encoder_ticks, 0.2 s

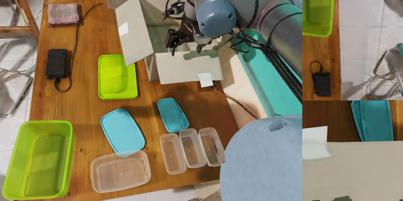R joints 80 -85 101 -109 -93 -8, 542 -280 219, 6 -6 -100, 4 100 -6, 88. L joints 73 -127 113 -103 -81 -15, 371 370 413, 49 0 -87, -1 100 0, 88. Camera 65 -7 758, 48 -19 -86, -19 -98 10
2959,1078,3197,807,991,1962,88,2877,603,3331,872,1121,1880,88

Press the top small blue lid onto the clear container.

2940,908,3438,716,1026,1884,87,2877,603,3331,872,1121,1880,88
